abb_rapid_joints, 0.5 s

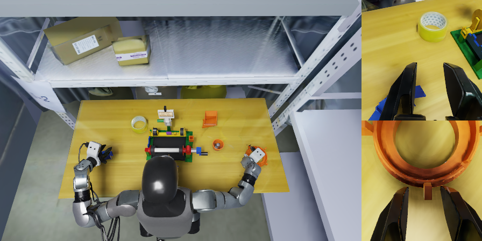R joints -19 -55 -23 27 84 59 -38, 229 -440 34, 31 -38 -87, -79 -61 -1, 32. L joints 18 65 53 -19 -57 49 -39, 255 300 177, 79 -34 -51, -38 -93 4, 28. Camera -82 -38 1116, 46 -2 -89, 0 -100 2
T_ROB_R: MoveAbsJ [-19.3,-54.7,-23.4,27.4,84.4,59.2,-38.2], vmax, fine, tool0;
T_ROB_R: g_MoveTo 31.6;
T_ROB_L: MoveAbsJ [18.0,65.3,52.6,-18.5,-57.3,49.1,-39.2], vmax, fine, tool0;
T_ROB_L: g_MoveTo 28.1;

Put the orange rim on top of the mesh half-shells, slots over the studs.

T_ROB_R: MoveAbsJ [-19.5,-55.2,-22.7,27.9,83.8,58.9,-37.6], vmax, fine, tool0;
T_ROB_R: g_MoveTo 33.0;
T_ROB_L: g_MoveTo 27.7;
